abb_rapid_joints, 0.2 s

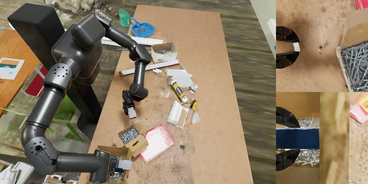R joints -69 -85 98 -99 -98 55 -13, 274 -481 68, 1 0 -100, 13 -99 0, 60. L joints -64 2 -101 -77 119 61 55, 265 -77 28, 0 0 -100, -85 -53 0, 25. Camera 448 -538 1126, -13 52 -85, 97 24 0
T_ROB_R: MoveAbsJ [-69.4,-85.3,98.0,-99.1,-97.7,55.5,-13.4], vmax, fine, tool0;
T_ROB_R: g_MoveTo 60.1;
T_ROB_L: MoveAbsJ [-64.3,1.7,-100.8,-76.8,119.3,61.1,54.7], vmax, fine, tool0;
T_ROB_L: g_MoveTo 25.0;

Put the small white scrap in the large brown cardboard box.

T_ROB_R: MoveAbsJ [-68.7,-84.6,98.6,-98.3,-97.3,54.3,-13.0], vmax, fine, tool0;
T_ROB_R: g_MoveTo 18.8;
T_ROB_L: MoveAbsJ [-62.7,1.2,-100.0,-75.4,117.3,61.8,54.1], vmax, fine, tool0;
T_ROB_L: g_MoveTo 0.0;
